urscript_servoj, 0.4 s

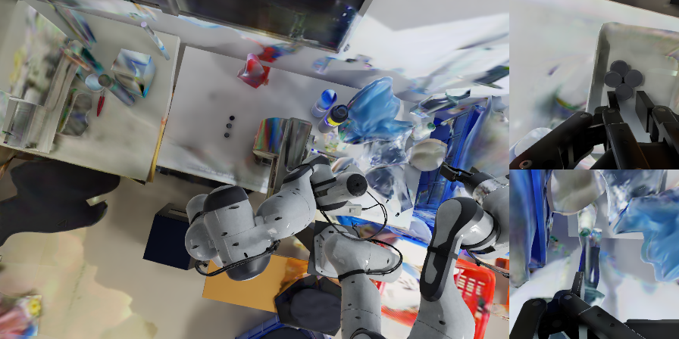R joints -10 -52 -26 -149 -7 126 -30, 341 -473 374, 49 0 -87, 0 100 1, 88. L joints -50 3 -11 -144 1 146 -74, 225 -158 74, 0 1 -100, -17 99 1, 23. Camera 145 144 1326, 8 1 -100, 18 -98 0
servoj([-0.1691, -0.9100, -0.4604, -2.6029, -0.1302, 2.2046, -0.5245]) # right
rq_move(0) # right
servoj([-0.8711, 0.0458, -0.1931, -2.5072, 0.0237, 2.5558, -1.2932]) # left
rq_move(190) # left

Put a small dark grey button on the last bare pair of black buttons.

servoj([-0.8776, 0.0486, -0.1934, -2.5090, 0.0234, 2.5621, -1.2996]) # left
rq_move(191) # left
